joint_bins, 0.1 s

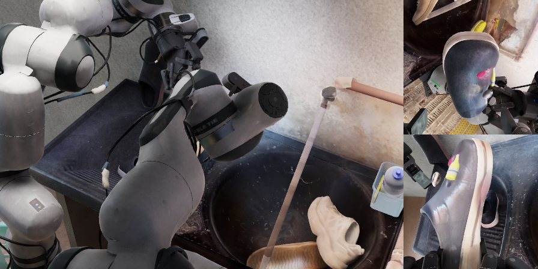R joints -2 -52 17 -157 59 125 -20, 367 -31 280, 35 60 -71, 17 -79 -59, 42. L joints -12 16 18 -93 -52 61 14, 465 65 309, -55 -71 -43, 11 -57 81, 89. Camera -465 -487 1085, 66 37 -65, 49 -87 0

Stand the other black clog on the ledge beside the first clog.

128 128 128 128 128 128 128 6 125 123 127 120 128 133 128 255
